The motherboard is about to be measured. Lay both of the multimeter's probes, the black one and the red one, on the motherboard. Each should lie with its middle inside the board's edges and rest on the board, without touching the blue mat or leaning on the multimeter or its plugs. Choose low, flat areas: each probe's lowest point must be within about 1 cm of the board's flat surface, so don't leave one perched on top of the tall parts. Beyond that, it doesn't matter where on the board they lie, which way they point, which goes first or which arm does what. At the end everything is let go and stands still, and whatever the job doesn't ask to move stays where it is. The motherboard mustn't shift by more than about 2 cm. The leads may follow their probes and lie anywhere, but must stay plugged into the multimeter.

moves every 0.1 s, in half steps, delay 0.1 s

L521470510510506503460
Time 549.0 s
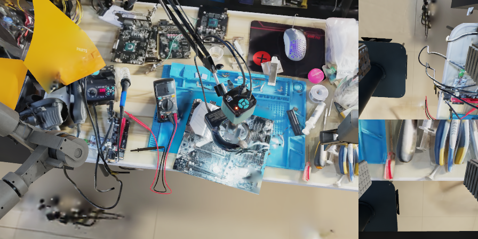C565 R606759346502600505599499490082e613730295 L389734330499600500507500600081e431708330

L541440521521514506460
L548428528525516507460
L548428530525514507475e566430494
L550428534525516507495e571430485
L553428536525518505500
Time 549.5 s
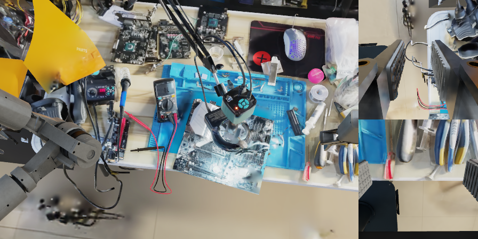C565 R606759346502600505599499490081e613730295 L401716336496598520521481596025e441697330

L551428536525516505500
L551428538525514507500
L551428540525514507500
L549428542525516507500
L548428545525516507500
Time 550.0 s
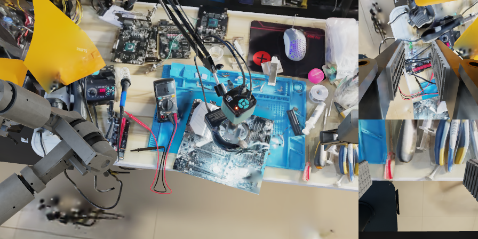C565 R606759346502600505599499490081e613730295 L415697347495590542535462586025e450685328

L550428546525516507500
L550428550523516507500
L551428552523514507500
L530460529515508504500
L505492505
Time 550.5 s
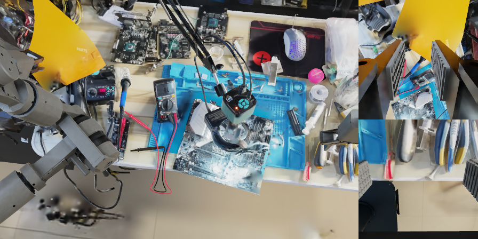C565 R606759346502600505599499490081e613730295 L428680358497580559547449572025e451680328

hold
hold
L498498504502502504500e498502500
L499494510503510512500e498504500
L499488522503518524500e496508502
L500482534505526538500e492514503
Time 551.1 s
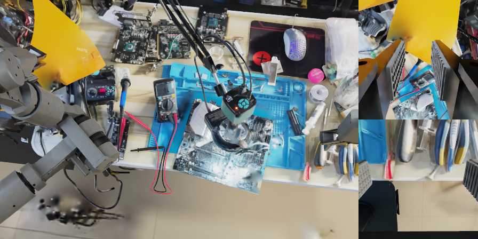C565 R606759346502600505599499490081e613730295 L428679361494579561557453567025e451681328

L505478542504534548500e490518503
L514478551503542556500e490520501
L527480557502548564500e488526501
L542486561498554571500e486528502
L554498564493558575500e486530502
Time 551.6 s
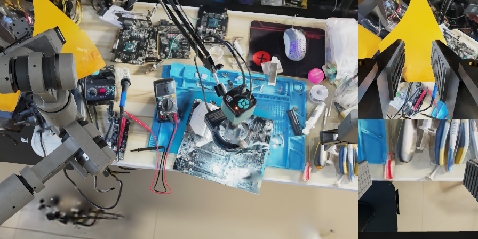C565 R606759346502600505599499490081e613730295 L434673375480570569595497531025e448686328

L570514566487564580500e484532500
L585538566482568581500e484534500
L594564561477568579500e484536498
L593592549471568578500e481538496
L589618540467568575500e481536496
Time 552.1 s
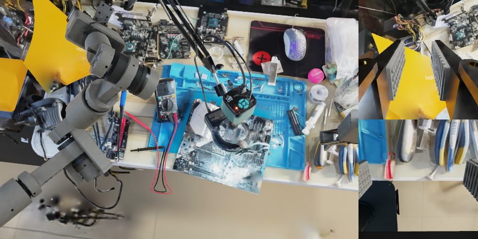C565 R606759346502600505599499490081e613730295 L457685392476565572568564464025e444695328

L582644528462568569500e481538494
L568666514458566566500e481538492
L553674502455560558500e483534492
L535682486452556552500e485532492
L517682474453550544500e483534490
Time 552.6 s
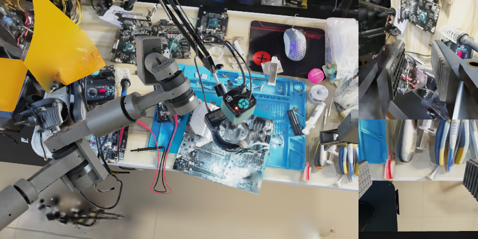C565 R606759346502600505599499490081e613730295 L475729396475578557489556418025e439704326

L504674465456544536500e483532490
L493658459457538529500e485530490
L482644454458534523500e487526492
L477624456464528518500e487524492
L479604458469522514500e491520491
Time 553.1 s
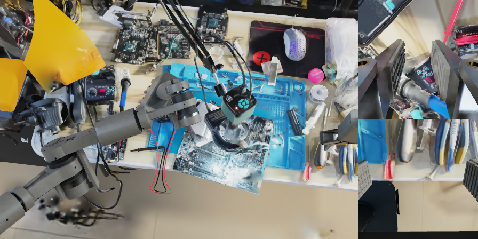C565 R606759346502600505599499490081e613730295 L473770385470589534448514416025e436711324

L480580466477516511500e493514495
L485556474485510506500e494510497
L490530485490506503500e496508497
L495512495e500502498
L502504498
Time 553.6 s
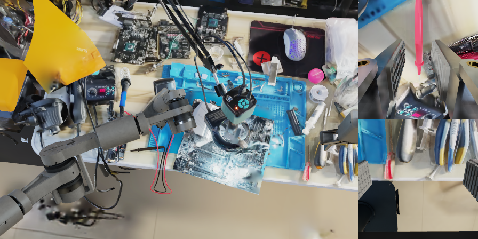C565 R606759346502600505599499490081e613730295 L469783380467591524440499420025e434714323

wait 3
L500502500
L498504500
L498504500
L498504502
L496504502e486490516
L496504500e482488518
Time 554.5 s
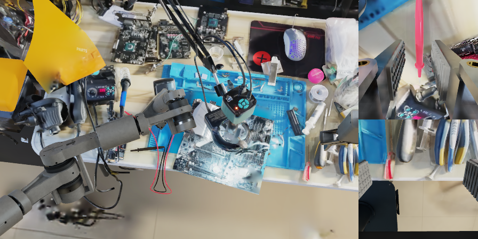C565 R606759346502600505599499490081e613730295 L470785379467592523440499420025e434714323

L493500507
L497502504
L498504502
L498504500
L498504500e490490513
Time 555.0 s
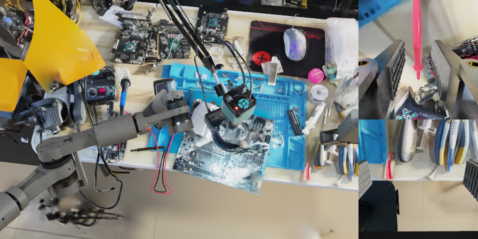C565 R606759346502600505599499490081e613730295 L469785380467591524440499420025e432712325

L498506502e488486516
L495504505
L498502502
L498504500
L498504500
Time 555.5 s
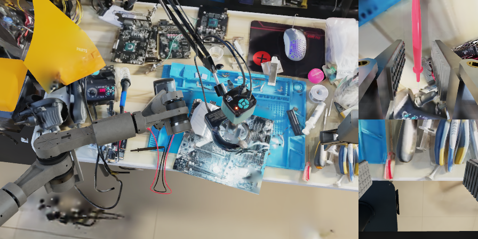C565 R606759346502600505599499490081e613730295 L468786380467591524439499420025e431710327

L498506502e491490511
L498506502e492488513
L495502505
L498502502
L498504502
L498506500
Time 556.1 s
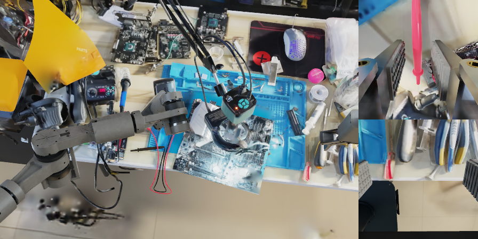C565 R606759346502600505599499490081e613730295 L468788381467591524440499420025e430709328

L498506500e493490509
L498504500e491488511
L500500500
L500500500
hold
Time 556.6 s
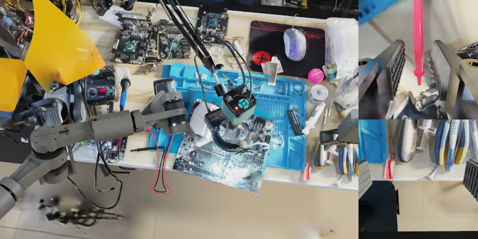C565 R606759346502600505599499490081e613730295 L468788381467591524440500420025e429708329

hold
L500500500500500500474
L500502500500500500474
L500502500500500500485
L500500500500500500491
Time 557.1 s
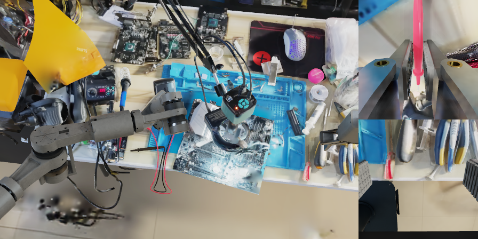C565 R606759346502600505599499490081e613730295 L468788381467591525440500420009e429708330

L502484496500500500491
L503468494500500500491
L520454469511510491491
L538444445520518479491e427506527
L541446437521522477491e432506522
